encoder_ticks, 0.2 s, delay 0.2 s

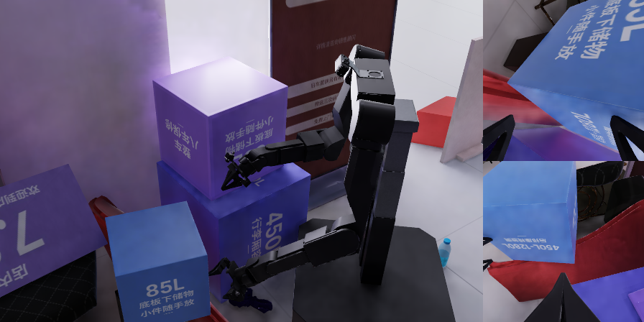R joints -15 1 28 -79 -16 6 33, 485 30 637, 68 53 -50, 55 -83 -14, 0. L joints 7 -20 -8 53 99 3 -5, 455 358 465, 83 1 -56, 55 -18 81, 99. Camera 202 1562 1825, 12 -82 -56, -99 -14 0
1883,2064,2370,1146,1868,2111,2419,0,2130,1825,1956,2653,3179,2083,1987,99

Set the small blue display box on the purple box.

1883,2064,2370,1146,1868,2111,2419,0,2183,1804,1961,2565,3184,2047,1952,99
